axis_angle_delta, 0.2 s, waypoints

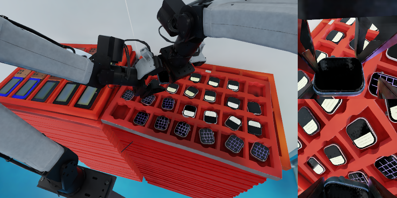R 369 123 91, 21 37 -91, -68 -61 -40, 49. L 345 151 83, 49 -69 -53, -87 -42 -25, 66. Camera -19 30 465, 57 27 -77, 27 -95 -14

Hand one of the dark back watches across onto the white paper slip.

right gripper: 3.9
left position: 0.8 -0.1 0.5; rotation: -0.35 -0.41 0.84 1.3; gripper: 6.6
